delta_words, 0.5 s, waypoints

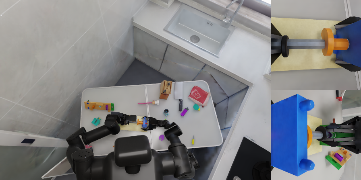R 53 1341 200, -88 47 7, 9 0 100, 76. L -83 1303 213, 24 97 -3, -9 0 -100, 18. Camera 1373, 0 93 35, 100 0 0

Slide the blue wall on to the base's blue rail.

R left 2 up 1 open 15 L left 3 tipaway 0 open 15
